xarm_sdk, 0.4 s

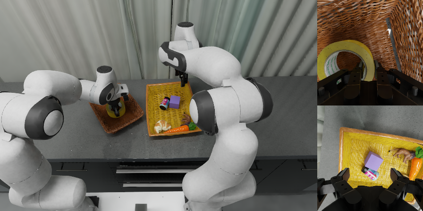R 579 -224 205, 0 0 -100, -97 -24 0, 85. L 484 139 56, 0 0 -100, -96 -28 0, 21. Camera -218 -88 982, 62 -1 -78, -4 -100 -1
right.set_servo_cartesian([579.5, -223.8, 204.9, -179.9, 0.2, -75.9])
right.set_gripper_position(848)
left.set_servo_cartesian([483.6, 139.5, 55.9, -179.9, 0.1, -74.0])
left.set_gripper_position(206)

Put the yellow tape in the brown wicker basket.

right.set_servo_cartesian([579.2, -223.7, 204.5, -179.9, 0.1, -75.8])
right.set_gripper_position(850)
left.set_servo_cartesian([484.9, 141.4, 51.6, -180.0, 0.0, -74.8])
left.set_gripper_position(50)
